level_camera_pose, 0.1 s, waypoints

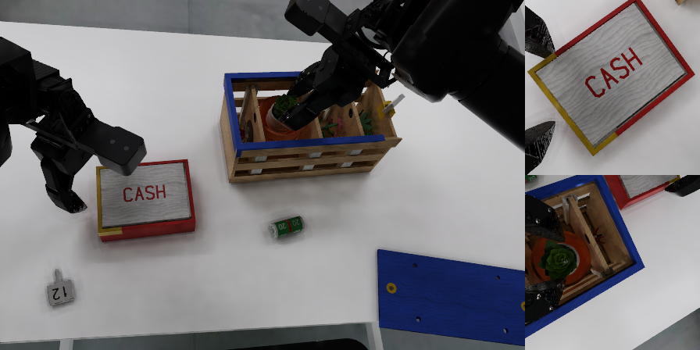R 149 619 441, -39 91 13, 29 -1 96, 49. L -148 721 315, 17 98 -8, -46 0 -89, 76. Camera 735, 15 88 45, 98 -17 0
R537655360461591513529499596049 L463680329517598492454500411076

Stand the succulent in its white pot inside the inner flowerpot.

R537658360461591512530500596030 L462681326516598491454500411076
